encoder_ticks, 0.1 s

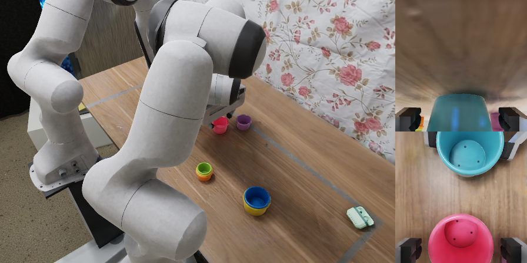R joints 17 33 14 -121 -16 152 -2, 485 54 48, 0 0 -100, 100 0 0, 78. L joints 11 39 -6 -119 -59 120 19, 496 167 20, -14 -80 -58, 98 -17 0, 76. Camera -117 -556 837, 45 55 -70, 78 -63 0
2244,2422,2202,672,1871,3778,2023,78,2177,2492,1976,692,1380,3410,2265,76

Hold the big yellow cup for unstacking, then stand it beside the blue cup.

2234,2398,2212,660,1879,3765,2011,78,2182,2476,1981,690,1390,3396,2257,77
